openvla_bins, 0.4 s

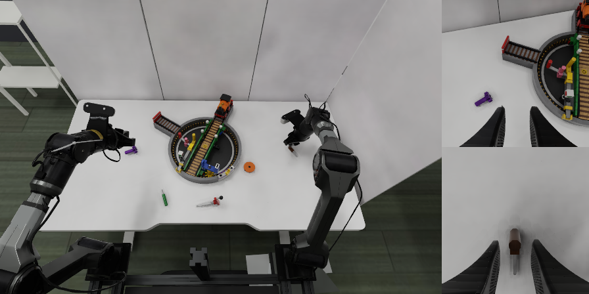R 297 -24 1045, -11 36 93, 86 -43 27, 26. L -294 -39 753, 14 -19 97, 98 18 -10, 20. Camera 939, 3 -51 -86

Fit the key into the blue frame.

128 131 136 128 128 128 68 128 128 128 128 128 128 51
